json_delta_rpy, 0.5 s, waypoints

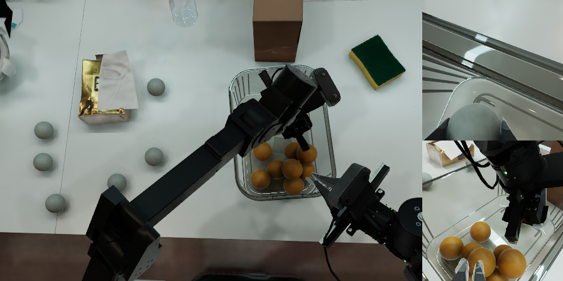R 268 -113 135, 60 71 -36, 77 -64 2, 6. L 431 -81 65, 43 -33 -84, -84 -48 -25, 33. Camera 150 9 845, 25 9 -96, 3 -100 -8

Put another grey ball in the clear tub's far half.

{"right": {"position": {"x": -5.7, "y": -4.1, "z": -20.0}, "rotation": {"roll": -1.9, "pitch": 3.8, "yaw": -0.7}}, "left": {"position": {"x": 10.3, "y": -7.7, "z": -12.0}, "rotation": {"roll": -0.7, "pitch": -3.0, "yaw": -0.3}, "grip": 0.54}}
